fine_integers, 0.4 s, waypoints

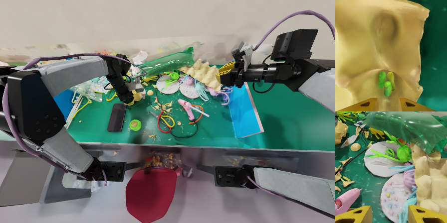R 380 -196 225, 47 74 -48, 84 -55 -1, 29. L 353 234 48, -2 1 -100, -83 -56 1, 15. Camera 57 -3 550, 42 3 -91, 4 -100 -2
38046,-19582,22517,-20715,-11080,-12114,2874,35343,23416,4802,-27767,14649,360,1530

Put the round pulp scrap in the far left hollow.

38058,-19580,22527,-20709,-11091,-12132,2930,32062,15572,9078,-26589,18432,-1154,1458
